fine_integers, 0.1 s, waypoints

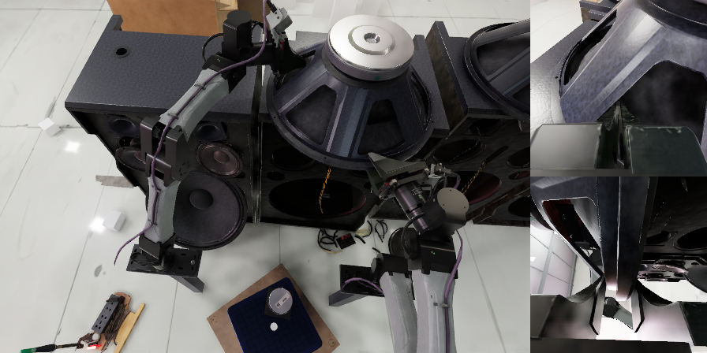R 221 -219 870, 91 40 -1, -1 1 -100, 31. L 495 -35 914, 31 -95 -5, -94 -32 9, 0. Camera -168 14 1451, 48 3 -88, 9 -100 2
22103,-21913,86995,-13811,9112,-8859,3126,49550,-3457,91376,15152,-9988,13494,0

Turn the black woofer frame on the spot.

19554,-19038,86918,-14230,8154,-7905,0,51354,-4330,91838,14941,-10083,14379,0
